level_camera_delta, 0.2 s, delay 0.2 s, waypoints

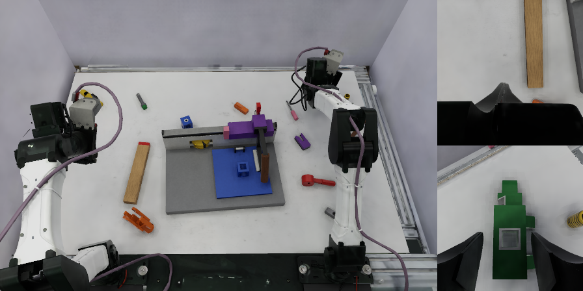R 362 891 790, 45 49 75, 85 1 -52, 56. L -334 748 432, 9 78 62, 99 2 -17, 0. Camera 954, 0 86 52, 100 0 0

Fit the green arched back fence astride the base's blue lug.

R500500500500500500459 L501499500501501500500
